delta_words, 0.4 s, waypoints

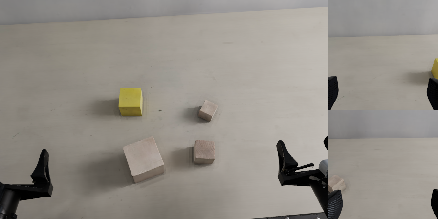R 297 533 189, -11 28 95, 99 2 11, 100. L -293 516 156, -3 23 97, 100 3 2, 100. Camera 705, 0 89 45, 100 0 0

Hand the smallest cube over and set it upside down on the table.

R right 5 up 7 away 13 tipnear 11 cw 5 tipleft 7 close 24
